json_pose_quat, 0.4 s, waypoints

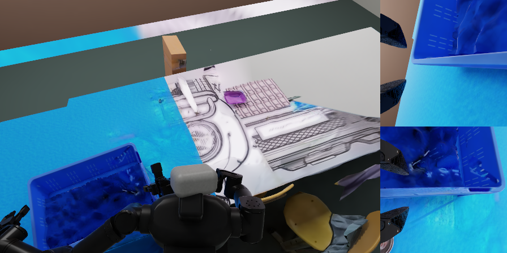R 260 223 204, 39 41 -83, 46 -86 -21, 57. L 94 883 232, 73 28 -62, -47 87 -16, 56. Camera -194 6 1452, 57 1 -82, 3 -100 1
{"right": {"position": [0.260, 0.223, 0.204], "rotation": [0.166, -0.934, -0.203, -0.243], "gripper": 0.057}, "left": {"position": [0.094, 0.883, 0.232], "rotation": [0.432, -0.256, 0.864, 0.036], "gripper": 0.056}}

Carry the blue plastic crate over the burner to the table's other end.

{"right": {"position": [0.280, 0.246, 0.110], "rotation": [0.166, -0.932, -0.204, -0.250], "gripper": 0.051}, "left": {"position": [0.098, 0.856, 0.113], "rotation": [0.288, -0.257, 0.923, -0.006], "gripper": 0.051}}
